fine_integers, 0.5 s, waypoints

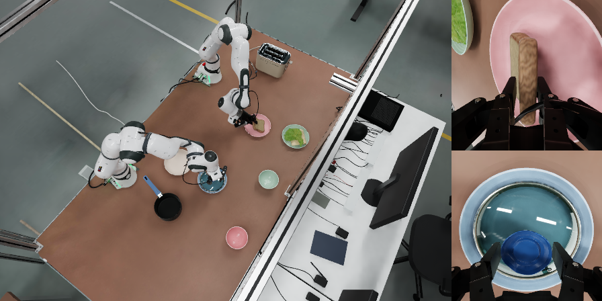R 503 -218 58, 0 0 -100, 28 -96 0, 69. L 519 307 57, 60 37 -71, -61 -37 -70, 27. Camera 926 -750 1895, -23 37 -90, 84 55 2
50286,-21803,5772,-31086,-4407,-19,6859,51896,30676,5669,-21055,11821,-4833,2698

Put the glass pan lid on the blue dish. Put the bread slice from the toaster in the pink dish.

50286,-21803,7372,-31105,-4312,4,8760,51061,30127,5069,-21091,11872,-4848,4167
